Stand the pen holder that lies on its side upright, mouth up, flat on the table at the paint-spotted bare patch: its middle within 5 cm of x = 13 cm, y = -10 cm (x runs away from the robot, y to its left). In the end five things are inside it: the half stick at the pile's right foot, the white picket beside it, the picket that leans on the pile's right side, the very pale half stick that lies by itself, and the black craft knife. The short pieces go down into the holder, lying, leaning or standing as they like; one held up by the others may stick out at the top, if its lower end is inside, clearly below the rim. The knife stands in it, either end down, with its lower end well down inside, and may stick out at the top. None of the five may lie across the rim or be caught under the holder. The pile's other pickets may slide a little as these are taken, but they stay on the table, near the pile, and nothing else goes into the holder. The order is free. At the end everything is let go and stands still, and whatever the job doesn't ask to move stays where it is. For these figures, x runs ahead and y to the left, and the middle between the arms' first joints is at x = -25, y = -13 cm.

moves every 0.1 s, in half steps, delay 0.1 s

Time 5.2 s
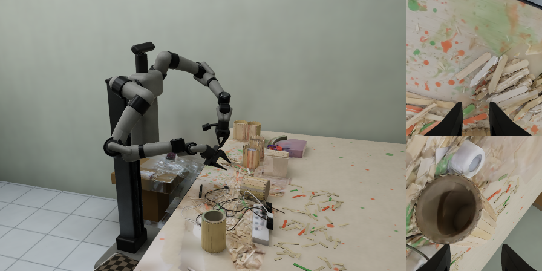C520 R529680643579560506552427545036e401655637 L523683713490600499492500600019e495596789

L497504503
hold
hold
hold
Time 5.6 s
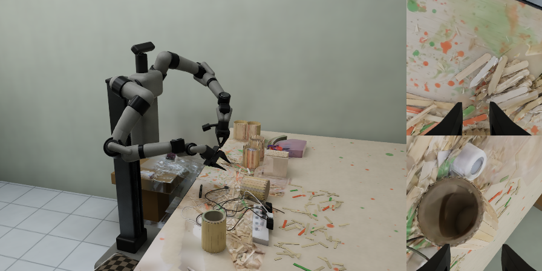C520 R529681643579561506552427545036e401655638 L523683713490600499492500600019e495596788

R503500500503504494500 L503504500501508501500
R505504497504508490500 L504510498500514503500
R510512498508514485500 L505518494502526504500
R513516498510518480500 L508520491500534506500
R513520498512522478500 L508522488502538507500
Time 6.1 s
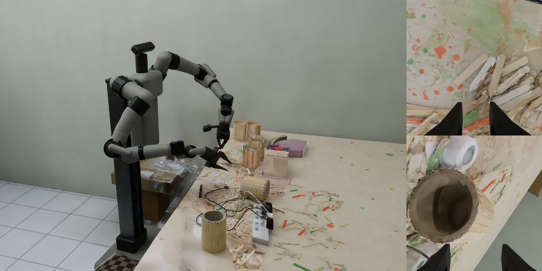C520 R531681642585552502548421539036e400658642 L524686714488599502506498600019e497599785

R514520496513522477500 L506524490502538507500
R517516496511522475500 L506524487502538507500
R515516495511522475500 L506524487500538508500
R517516499513522474500 L506524487500538508500
